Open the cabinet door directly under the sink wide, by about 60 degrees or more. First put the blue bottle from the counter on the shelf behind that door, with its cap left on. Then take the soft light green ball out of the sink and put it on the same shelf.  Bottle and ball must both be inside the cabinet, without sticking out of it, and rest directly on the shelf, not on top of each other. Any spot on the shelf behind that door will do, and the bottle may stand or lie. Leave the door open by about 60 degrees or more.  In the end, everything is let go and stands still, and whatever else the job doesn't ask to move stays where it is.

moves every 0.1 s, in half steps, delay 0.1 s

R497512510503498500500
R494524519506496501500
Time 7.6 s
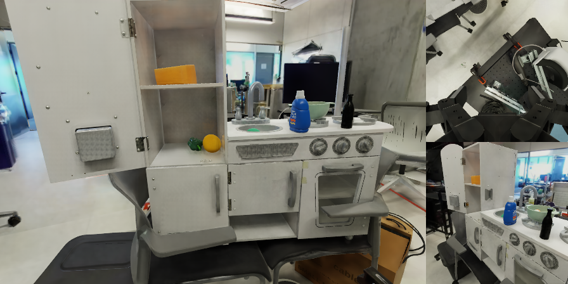C516 R586465309501600499592499461085

R487552541510494500500
R481578560513490498500
R473612587518486495500
R467636606523482491500
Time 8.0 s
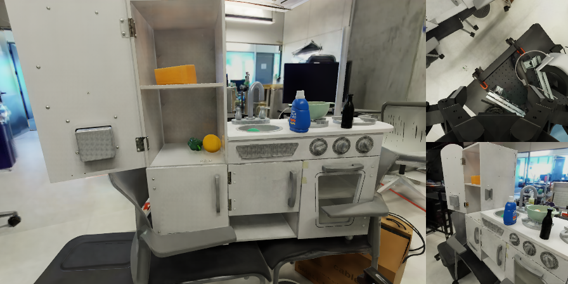C516 R585470314501600503593500463085

R462656620528480490500
R460668628529478489500
R457676630530478491491
R457680633530478491491
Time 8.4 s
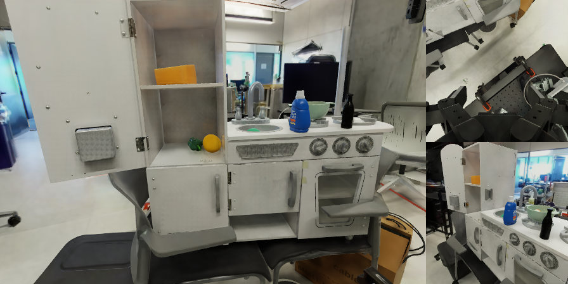C516 R581487328504599514596500470085

R457682633531478493483
R457682633531478493483
R456682631531478493480
R456682631531478493483
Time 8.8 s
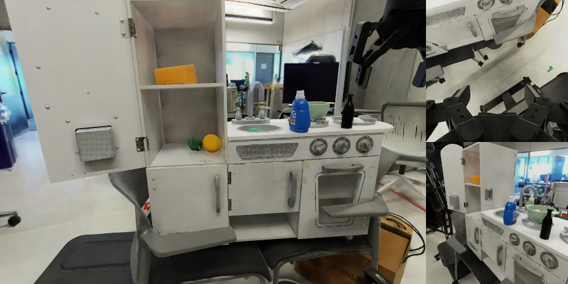C516 R575510347505595530598501480071

R457682630530478494480
R457682630531478495483
R456682629531478495482
R456684629532476497486
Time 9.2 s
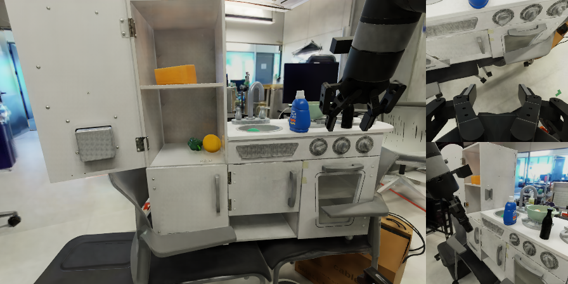C516 R570528362505591541599500488057

R458680625530478498491
R459676622530478498494
R464654609526480499500
R467636596523484498500
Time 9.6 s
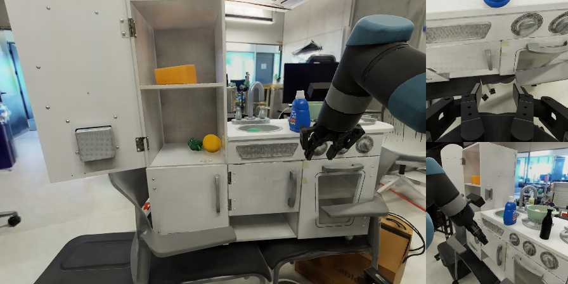C516 R565552380501584555600500498045

R475604572517486500500
R481580553513490501500
R487552531507494500500
R493532517
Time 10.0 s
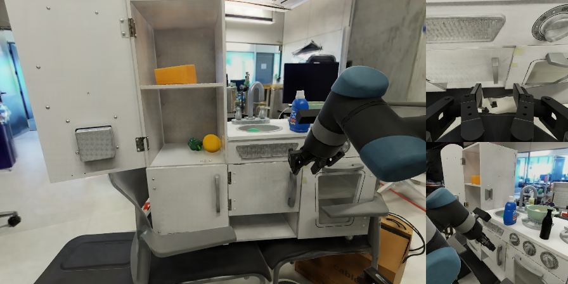C516 R562562388498580560600500503045

R496518508
R497512502
R497508500
R499506498
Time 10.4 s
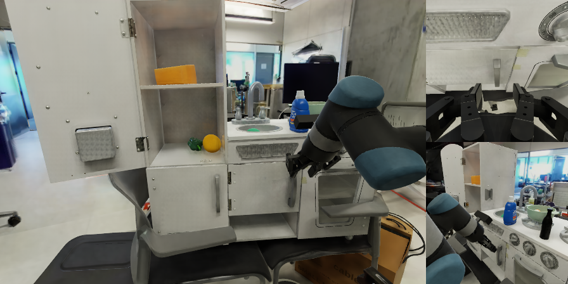C516 R562565390497579561600500504045

R499504498
hold
hold
hold
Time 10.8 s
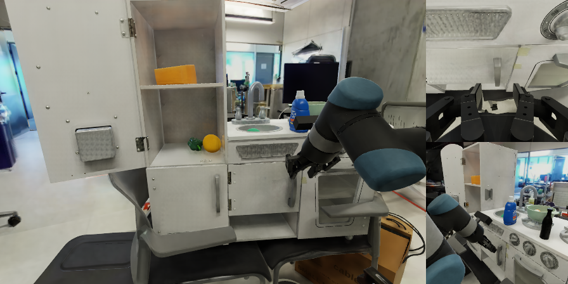C516 R561566390498579561600500504045

hold
R501516509
R500530517
R500550532
R500564542
R499566544501498502483
R501564546501498502483
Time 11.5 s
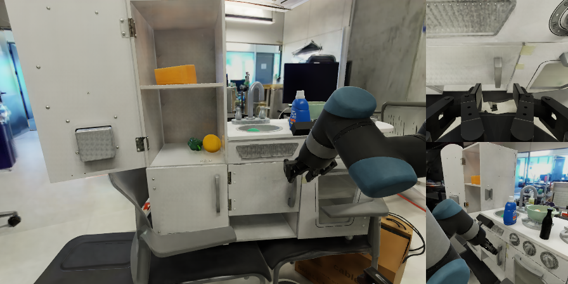C516 R561571393498579561600500504045

R502556540501498502483
R501548536
R502540530500500500492
R502534528
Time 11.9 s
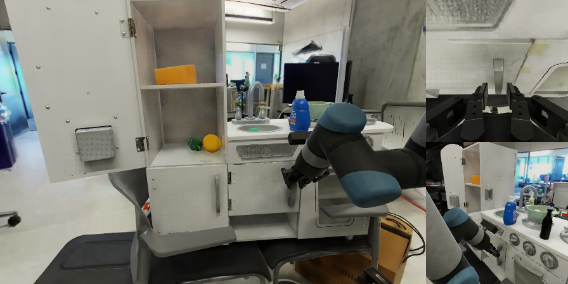C516 R561578398497579561600500505028

R502524520
R502514513
R503508508
R503504505
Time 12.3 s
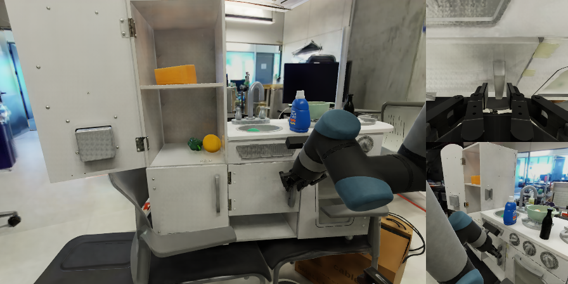C516 R561581400497579561600500505027

R504502502
R504502502
hold
hold
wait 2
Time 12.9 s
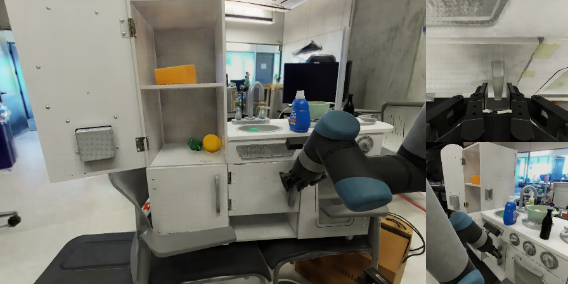C516 R561582401497579561600500505027

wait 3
R500498500
R502498499
R502498499500500500487
R502498499500500500487
R502498499500500500487
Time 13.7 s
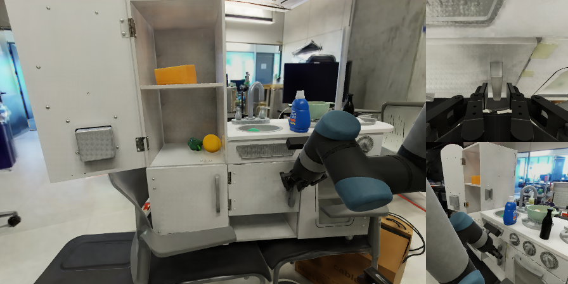C516 R561582401497579561600500505027

hold
R500498500500500500481
R502498499500500500485
R503498493500504500485
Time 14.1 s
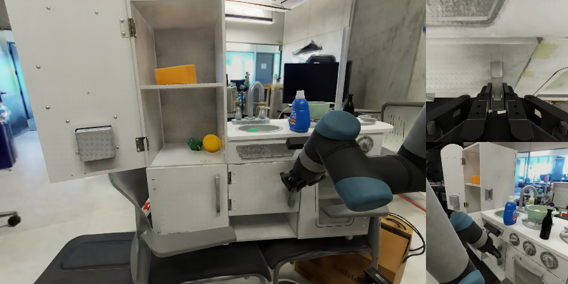C516 R561582401497579561600500505015

R502498486500508500485
R500500466500520500488
R499500450502530499488
R492498430502542499488
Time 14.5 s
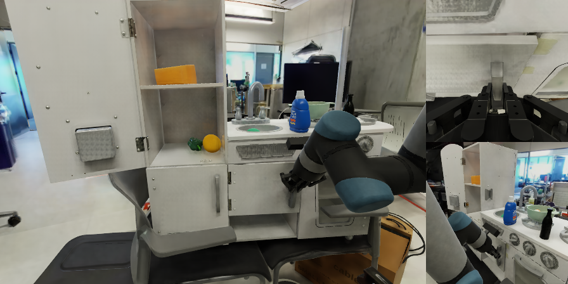C516 R561582399498579561600500502013

R489498415502550499490
R482498405500556500490
R477498401500558500490
R470498401500560500490
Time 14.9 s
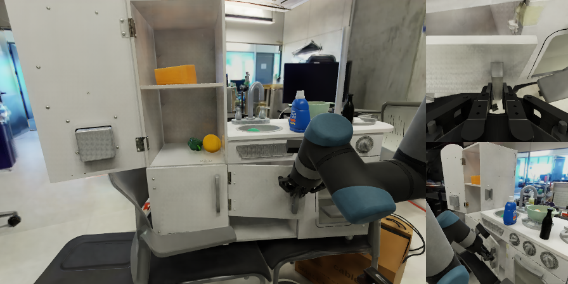C516 R559582388512579560598500480013

R463498402502560499490
R457498403500560497490
R450498405500560497490
R444500410500560497490
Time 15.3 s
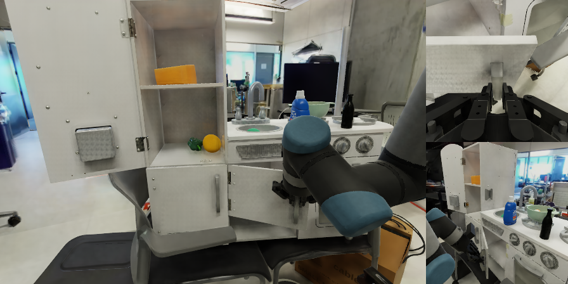C516 R555582378524579556592501460013

R439500413500560497490
R432500418500560497490
R429500423500560497490
R424500426500560497490
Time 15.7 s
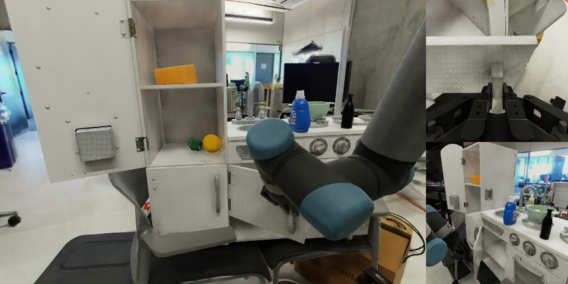C516 R547581368537579548579500438013

R419500430500560497490
R414500436500560497490
R409500440500560500490
R404500447500560500490
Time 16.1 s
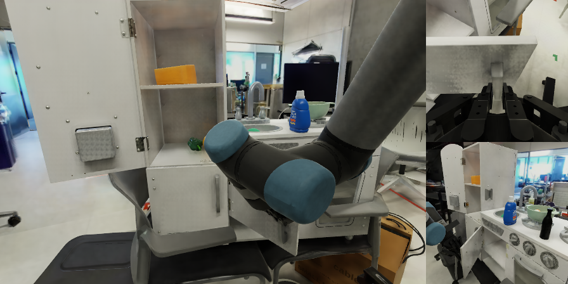C516 R537581359550579536558500419013

R401500453500560500490
R398500459499560498490
R395500466500560497490
R398500474500556497490
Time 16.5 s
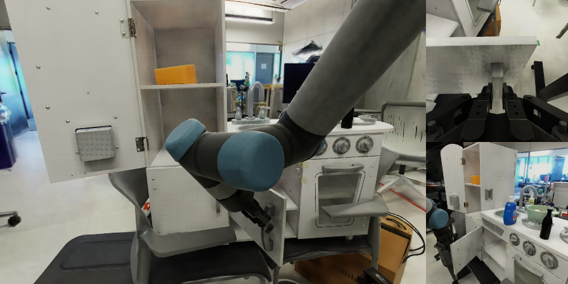C516 R527581355556579524539500408013

R403500480502554499490
R420500488502544499490
R437500493500534500490
R456500497500522500490
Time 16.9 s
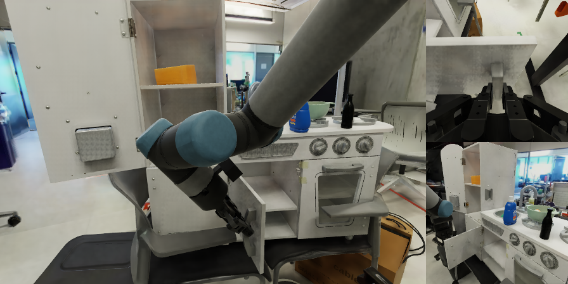C516 R515581352561579509516500401013

R472500498500512500490
R483500500500506500490
R487500499
R490500500
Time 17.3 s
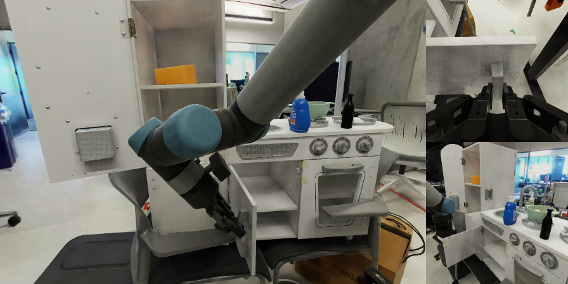C516 R512581352561579506510499401013

R493500500
R493500500
R496500501
hold
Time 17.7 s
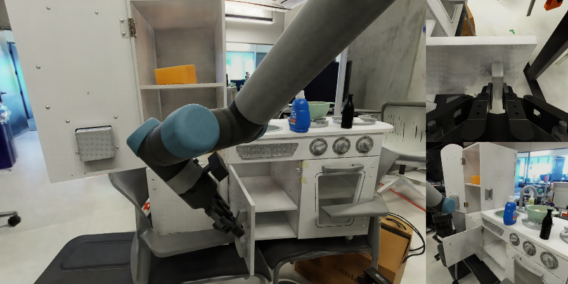C516 R512581352561579506510499401013

hold
hold
hold
R503500500500500500531
R504498499500500500531
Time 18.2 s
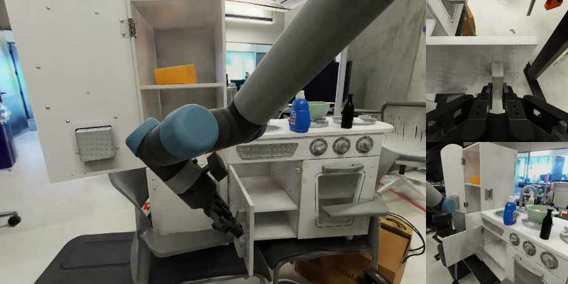C516 R511581352561579506510500401013

R504498499500500500531
R504498499500500500531
R497484500500500500525
R489470498500500500510
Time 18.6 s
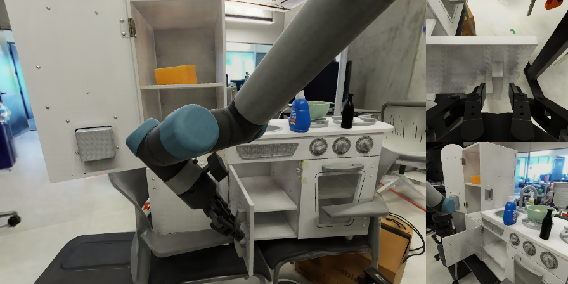C516 R511581352561579506510500401043

R479450498
R470434499500498497500
R464418501501494494500
R461408503501492492500
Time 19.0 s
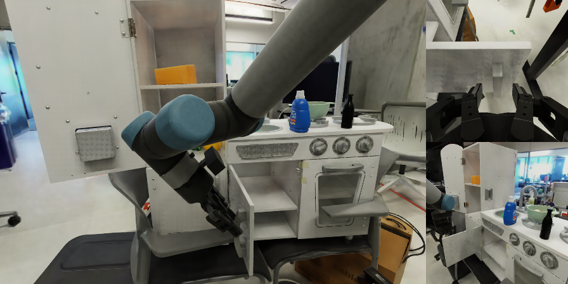C516 R509576352562578506511499401044

R468394510504482488500
R475384517505474482500
R501380529507462478520
R522378538508450473520
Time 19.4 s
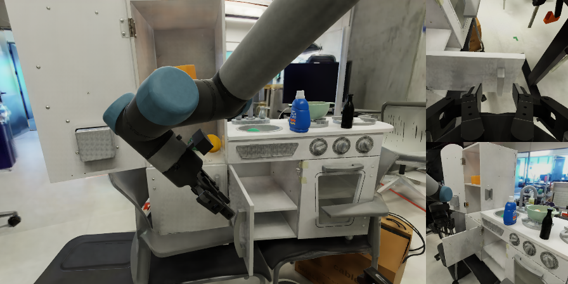C516 R506566353565575511517500401044

R553384551509440471533
R577392558511432470533
R599400565515424470532
R617406569518420470522
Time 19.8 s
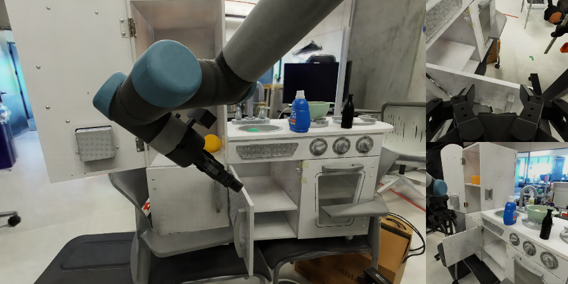C516 R510552359568567530540500408068

R627414572519418472513
R607432555517436479509
R610438552517438479500
R588450538513452484500
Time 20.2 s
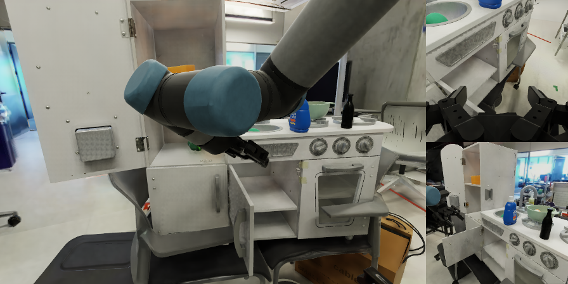C516 R523543368560558555567501426085

R597452544516448484500
R579460535514460488500
R594456544518448487500
R611452554521438488500
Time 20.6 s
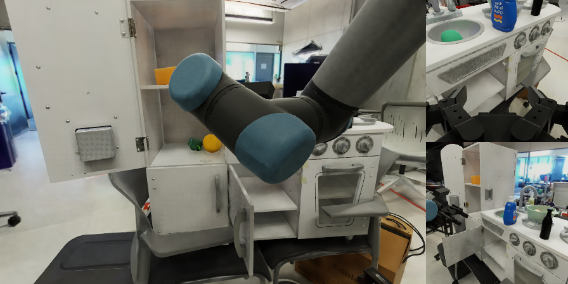C516 R533537373550551570581501442085

R628448564524428486500
R643442571528418488500
R651438575532414487500
R644440570532416490500
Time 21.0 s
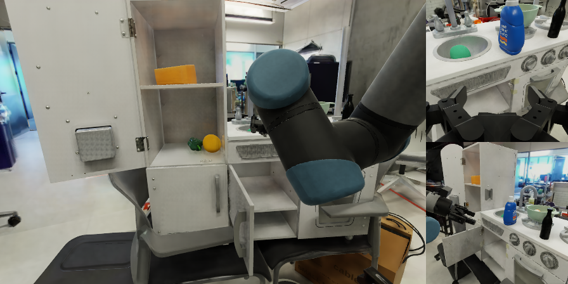C516 R547532381530543585594502466085

R635440564533422491500
R609448548527436493500
R586458535521450495500
R562470522515466497500
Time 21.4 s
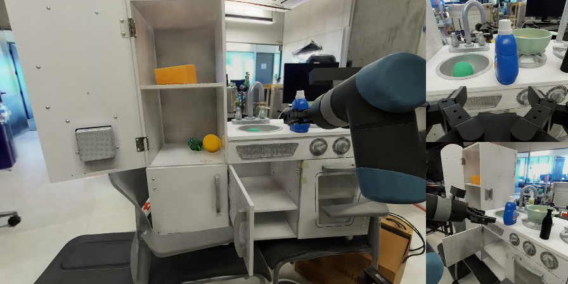C516 R563526389501531595600501499085

R545480515509476499500
R527488508506486498500
R518494505503492500500
R508496501
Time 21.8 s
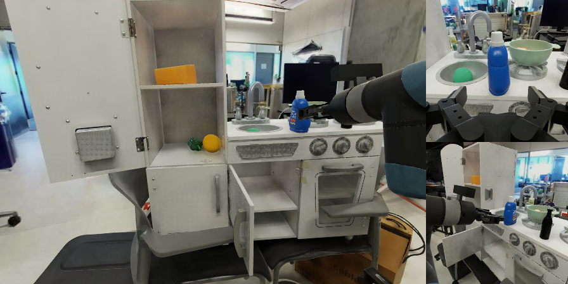C516 R568523392490527596599500510085

R506498501
hold
hold
hold
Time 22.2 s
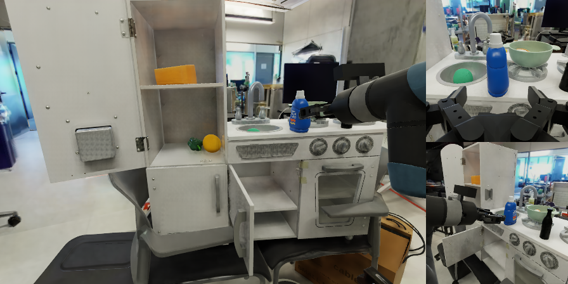C516 R569522392489526596599500512085

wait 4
R498510518
R496518537500498500500
R492524565
R489530586
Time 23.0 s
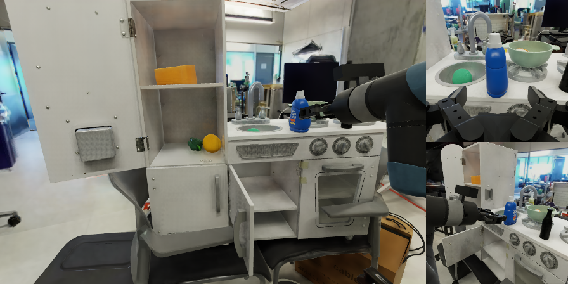C516 R569523394488526596599500512085

R488528591
R486526591500496500500
R486520578
R487518568
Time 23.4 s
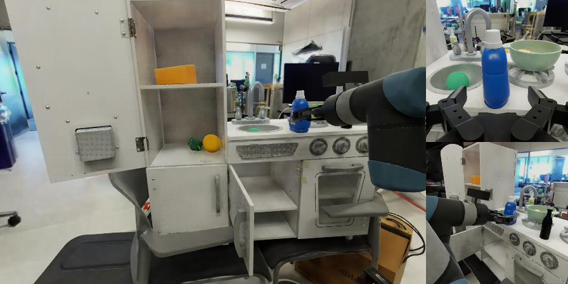C516 R568525404488526596599500513085

R489514557
R490512549
R491510536499500498460
R492508523499500498460
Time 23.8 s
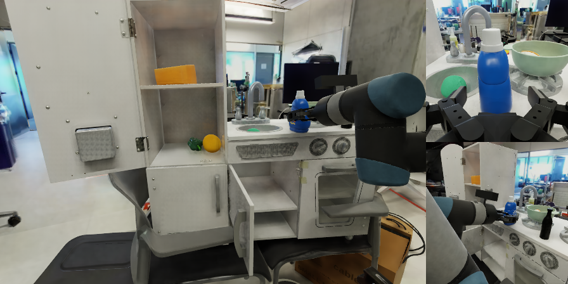C516 R568527411487526596599500513085

R492506513499500498460
R495506506
R495506503500500500460
R497506502500500500460
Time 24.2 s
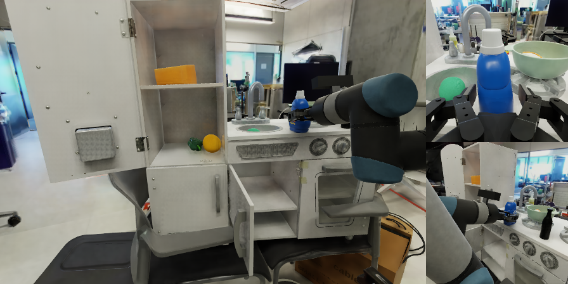C516 R567527413487526596599500513053

R497506502500500500460
R497504502500500500460
R498488501500500500460
R499472498500500500460
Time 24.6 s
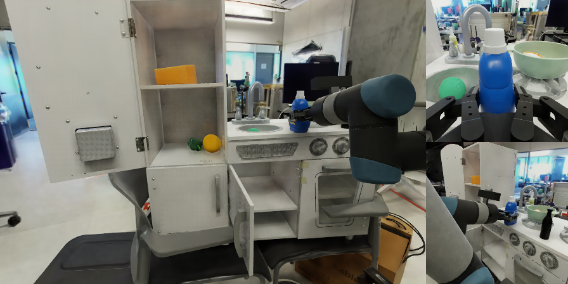C516 R567527413487526596599500513043

R499456498500500500460
R500442497
R500450497
R500462497
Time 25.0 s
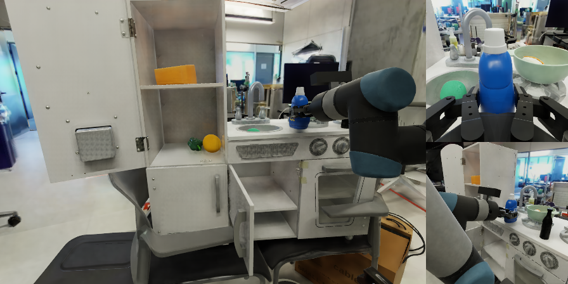C516 R567524413487526596599500513042

R500474497
R500482497
R500488497
R500494497
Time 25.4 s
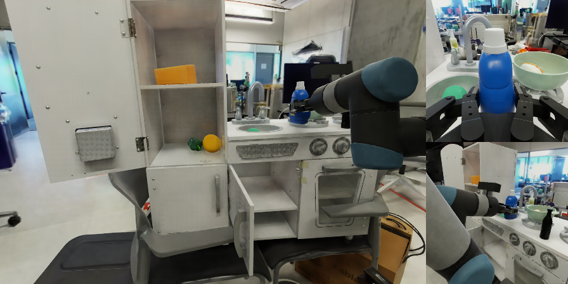C516 R567520413487526596599500513042

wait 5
R501504502
R501504502
R501504502
hold
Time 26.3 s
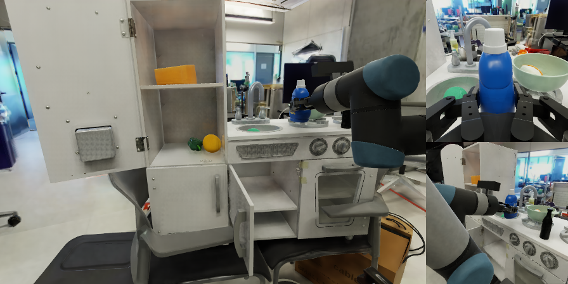C516 R567519413487526596599500513042

hold
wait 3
R499498488
R496498476497500500490
R486502449492498499490
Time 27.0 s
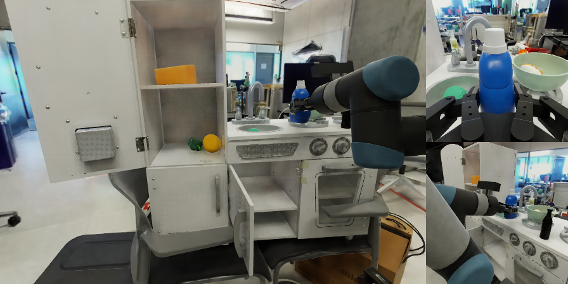C516 R567520413487526596599500513042

R478504423487498499490
R468512405483496497490
R460522394480496497490
R455538395476496497490
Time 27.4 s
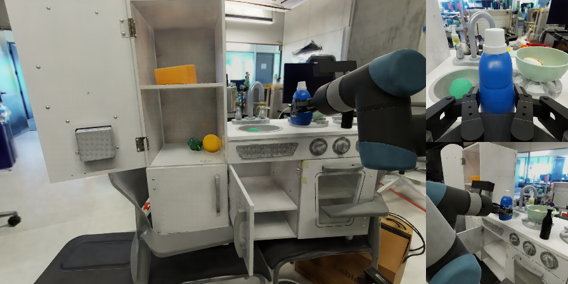C516 R565521406487530594599500514042

R451552400475494496490
R448572412469494495490
R445590421468492493490
R442606435467492494490
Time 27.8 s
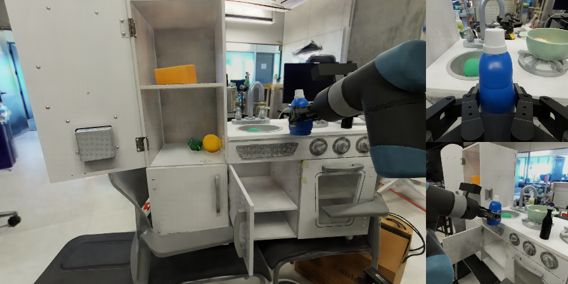C516 R559527394485540590599500516042

R440620447465490493490
R441630458465490493490
R443638467465490493490
R445642478468490493490
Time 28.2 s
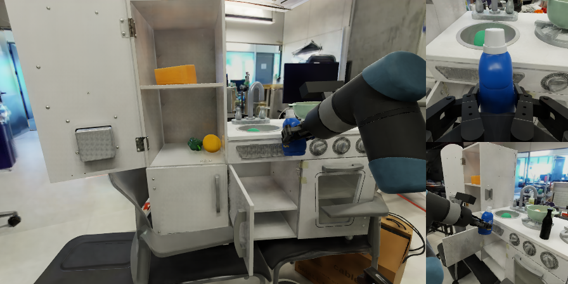C516 R553541388483553583598500520042

R445642485473490492490
R447642494478490493490
R448640500482490495490
R450634508490492497490
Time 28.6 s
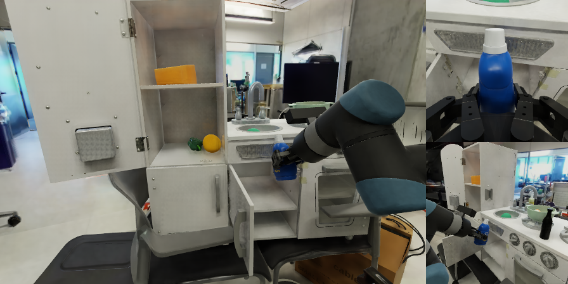C516 R546560386481564575597500524042

R453630513497492500490
R454620522507492503490
R458612527515494504490
R458602542527494508490
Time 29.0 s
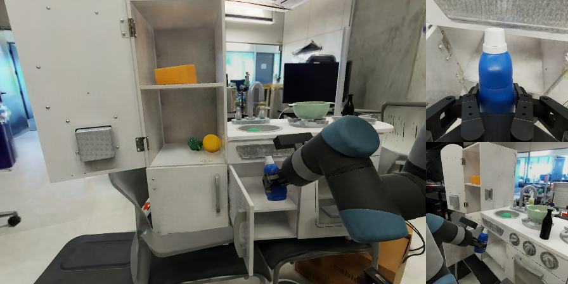C516 R541573388480565574596500527042

R459596553537492511490
R460574575546490514490
R461554591553488516490
R464532601551486518490
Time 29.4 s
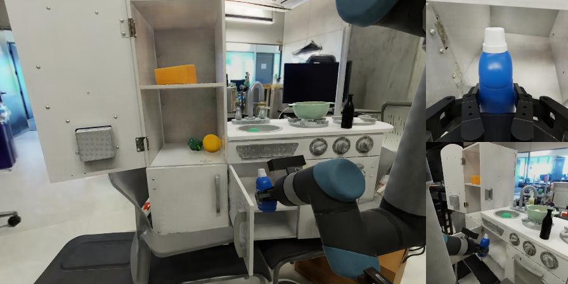C516 R536585395475553581596500529042

R465518607549486517490
R465512607539486514490
R464510609531486510490
R466512597522488507490
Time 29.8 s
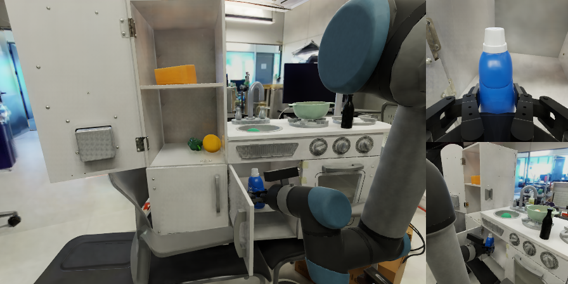C516 R532588408467534588594501535042

R466516587513490505490
R472520571508492501490
R476524556504494502490
R483526541
